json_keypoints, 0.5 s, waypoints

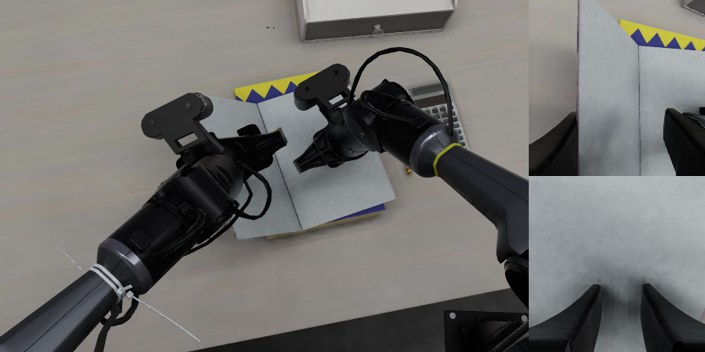R 323 -122 64, 18 8 -98, 39 -92 0, 27. L 302 31 166, 48 -19 -85, 21 -92 32, 59. Camera 75 19 892, 25 -3 -97, -13 -99 0
{"right": {"points": [302.0, -131.7, 181.5, 313.8, -100.6, 63.9, 332.3, -143.9, 63.7]}, "left": {"points": [243.8, 53.9, 268.6, 310.1, -5.2, 178.8, 293.8, 68.0, 153.5]}}

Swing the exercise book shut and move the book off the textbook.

{"right": {"points": [302.0, -131.7, 181.6, 313.5, -100.0, 63.9, 332.6, -144.6, 63.7]}, "left": {"points": [243.9, 51.8, 271.2, 311.9, -8.1, 183.4, 297.1, 64.3, 157.4]}}
